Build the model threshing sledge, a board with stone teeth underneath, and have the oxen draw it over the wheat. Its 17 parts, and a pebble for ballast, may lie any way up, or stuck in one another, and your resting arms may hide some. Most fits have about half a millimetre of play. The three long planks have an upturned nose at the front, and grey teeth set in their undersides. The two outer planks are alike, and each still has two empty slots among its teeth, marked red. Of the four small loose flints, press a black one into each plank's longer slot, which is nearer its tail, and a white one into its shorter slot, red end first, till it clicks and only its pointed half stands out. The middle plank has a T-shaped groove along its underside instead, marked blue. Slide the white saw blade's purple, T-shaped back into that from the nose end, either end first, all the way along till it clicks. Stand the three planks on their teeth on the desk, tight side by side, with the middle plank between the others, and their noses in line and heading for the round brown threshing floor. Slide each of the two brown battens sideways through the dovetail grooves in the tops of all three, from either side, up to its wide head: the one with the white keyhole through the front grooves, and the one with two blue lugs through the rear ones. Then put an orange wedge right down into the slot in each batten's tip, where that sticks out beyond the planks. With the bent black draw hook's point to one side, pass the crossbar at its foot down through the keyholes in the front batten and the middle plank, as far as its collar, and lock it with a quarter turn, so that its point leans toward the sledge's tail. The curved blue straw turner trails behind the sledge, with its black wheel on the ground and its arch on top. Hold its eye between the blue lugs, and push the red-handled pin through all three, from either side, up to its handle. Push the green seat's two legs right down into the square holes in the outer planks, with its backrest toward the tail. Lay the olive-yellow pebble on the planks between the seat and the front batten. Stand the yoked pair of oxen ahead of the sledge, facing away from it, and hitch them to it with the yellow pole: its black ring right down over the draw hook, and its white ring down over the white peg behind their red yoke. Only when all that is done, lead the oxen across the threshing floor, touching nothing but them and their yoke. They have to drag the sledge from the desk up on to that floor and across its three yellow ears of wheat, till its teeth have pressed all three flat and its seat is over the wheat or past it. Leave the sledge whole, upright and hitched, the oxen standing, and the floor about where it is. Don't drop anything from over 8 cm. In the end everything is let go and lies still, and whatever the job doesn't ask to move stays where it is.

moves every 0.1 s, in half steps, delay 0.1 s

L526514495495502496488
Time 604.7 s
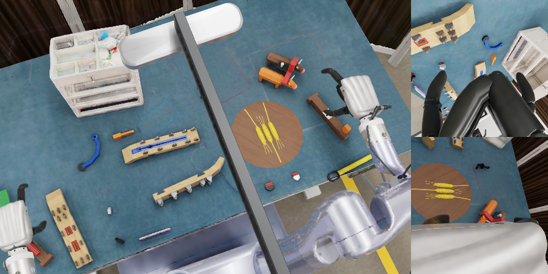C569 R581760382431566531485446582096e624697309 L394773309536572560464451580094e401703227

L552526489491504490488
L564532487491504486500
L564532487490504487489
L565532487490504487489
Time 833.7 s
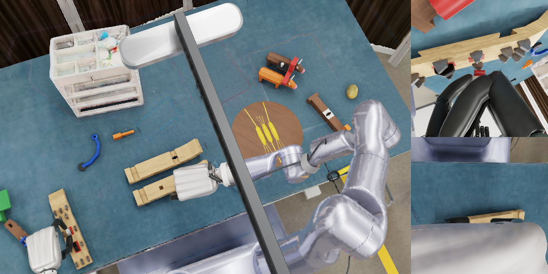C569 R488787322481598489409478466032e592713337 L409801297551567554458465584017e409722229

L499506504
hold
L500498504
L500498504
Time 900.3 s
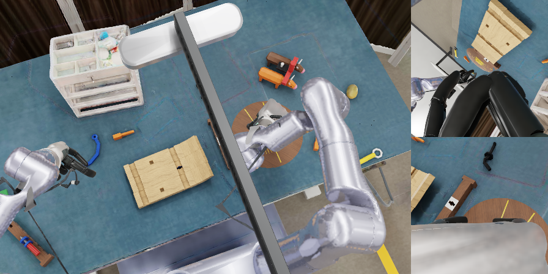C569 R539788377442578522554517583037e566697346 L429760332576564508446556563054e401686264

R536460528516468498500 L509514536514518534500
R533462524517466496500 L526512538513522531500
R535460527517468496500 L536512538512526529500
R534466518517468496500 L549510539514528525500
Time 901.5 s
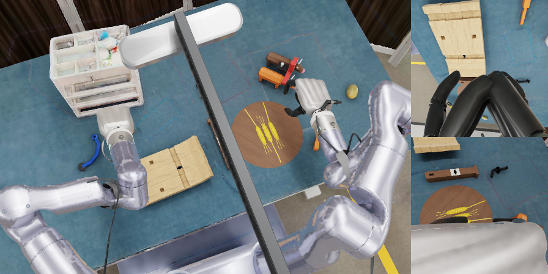C569 R558771380437577514488473596038e598690338 L455764355533594502476507597054e421692293

R529486477521470496500 L563506536511530522500
R516492487512482496500 L563506536513532522500
R505500493 L563506536513532522500
L561506535511530522500
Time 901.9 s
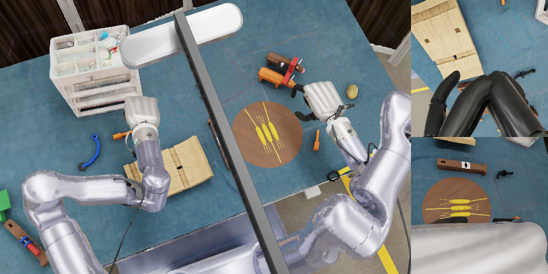C569 R562769377438577513475465590038e602692335 L467765363518598505498496600054e430694299

L561506535511530522500
L562510533512532520500e537518515
L561512531512534520500e532518511
L558518523510534519500
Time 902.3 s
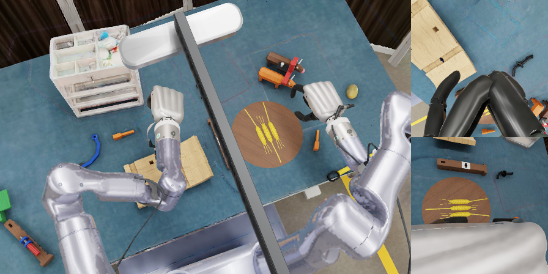C569 R562769377438577513475465590038e602693335 L478767370504599511521489597054e438697303

L555520518508534518500
L553528508507534516500
L551532501505536515500
L549540491502538512500
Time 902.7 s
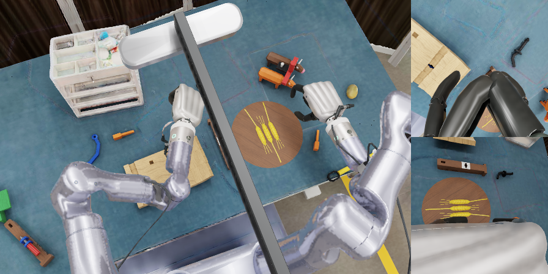C569 R562769377438577513475465590038e602693335 L491772373495599517549488586054e441700304

L545542486500538511500
L538550474498538510500
L536554469499538508500
L533558466497538507500
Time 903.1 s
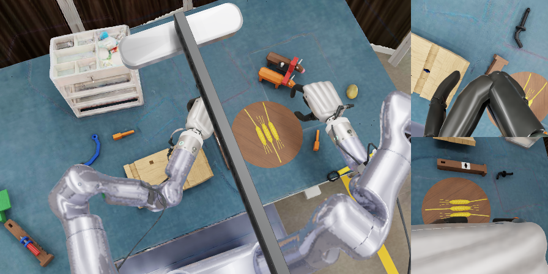C569 R562769377438577513475465590038e602693335 L498780369494598518569491572054e440702303

L532558463495538507500
L518536477498522506500
L514532480498518506500
L522534478499524504500
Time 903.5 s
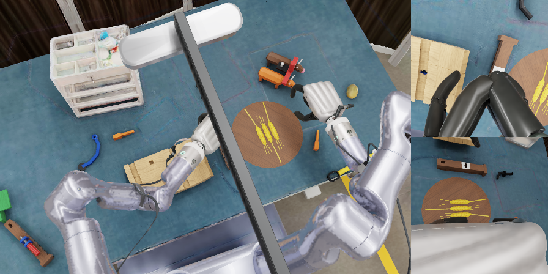C569 R562769377438577513475465590038e602693335 L504790363494598517584495555054e438706301

L520538476498524506500
L510524487499514504500
L509518488499510502500
L509520488499512502500
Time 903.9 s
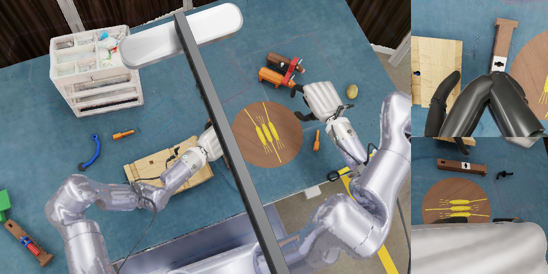C569 R562769377438577513475465590038e602693335 L507794360494598517589497545054e438709300

L510520485497512501500
L508516490499510504500
L507514492499508502500
L507514492499508502500
